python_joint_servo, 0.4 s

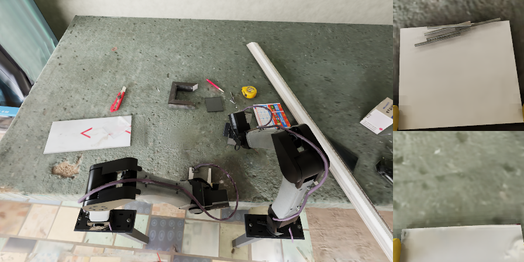R joints 23 106 50 2 23 27, 403 -212 14, 64 -15 -75, -21 -98 2, 90. L joints -83 110 63 -34 -36 -77, 140 -32 18, 60 -6 -79, -6 -100 2, 90. Camera -125 -12 835, 53 0 -84, 3 -100 2
right.servo_j([0.393, 1.845, 0.865, 0.035, 0.399, 0.471])
right.gripper.move(0.090)
left.servo_j([-1.451, 1.925, 1.103, -0.585, -0.635, -1.342])
left.gripper.move(0.090)

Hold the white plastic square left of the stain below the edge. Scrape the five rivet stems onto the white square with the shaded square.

right.gripper.move(0.075)
left.servo_j([-1.449, 1.940, 1.090, -0.587, -0.614, -1.338])
left.gripper.move(0.076)
